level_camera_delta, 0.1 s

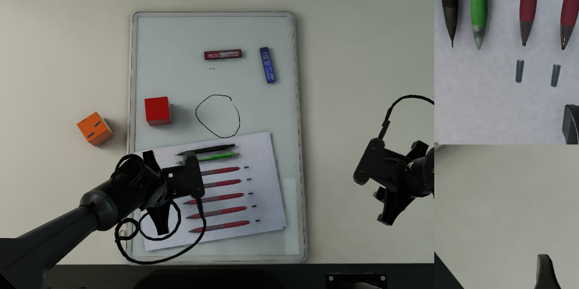R 332 740 67, 1 100 0, 49 -1 87, 39. L -105 803 53, 1 100 -1, 22 -1 -98, 4. Camera 865, 1 98 20, 100 -1 0

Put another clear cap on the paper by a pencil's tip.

R500500500500500500501 L515506487501505501496
